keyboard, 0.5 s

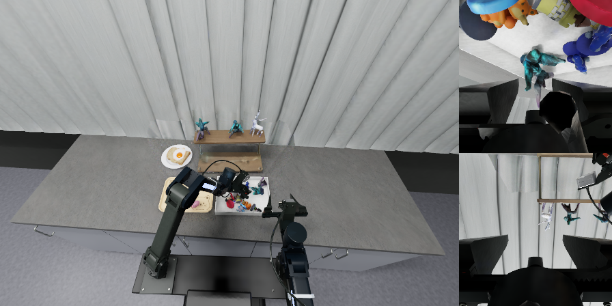R 209 710 347, -1 6 100, -100 1 -1, 84. L 96 911 489, 74 64 23, -50 29 81, 41. Camera 987, 0 77 63, 100 0 0

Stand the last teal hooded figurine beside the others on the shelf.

L> d16 f3 w3 i3 e4 x1
